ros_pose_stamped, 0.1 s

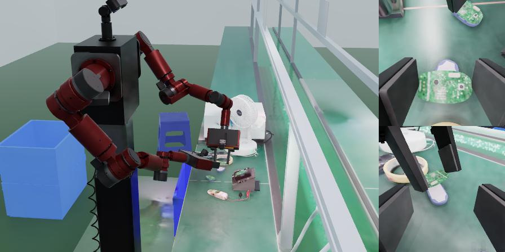R 434 40 55, 71 59 -38, 66 -75 6, 56. L 474 86 47, -5 -56 -83, -100 10 0, 49. Camera 516 -1774 893, -10 93 -34, 99 10 0
right_pose: {position: {x: 0.4336, y: 0.0400, z: 0.0548}, orientation: {x: -0.771, y: -0.306, z: -0.530, w: 0.173}}
right_gripper: {position: 0.0562}
left_pose: {position: {x: 0.4738, y: 0.0864, z: 0.0467}, orientation: {x: 0.642, y: -0.708, z: 0.198, w: 0.217}}
left_gripper: {position: 0.0487}

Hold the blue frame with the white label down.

right_pose: {position: {x: 0.4363, y: 0.0439, z: 0.0558}, orientation: {x: -0.769, y: -0.308, z: -0.532, w: 0.173}}
right_gripper: {position: 0.0567}
left_pose: {position: {x: 0.4740, y: 0.0929, z: 0.0455}, orientation: {x: 0.638, y: -0.712, z: 0.197, w: 0.217}}
left_gripper: {position: 0.0466}
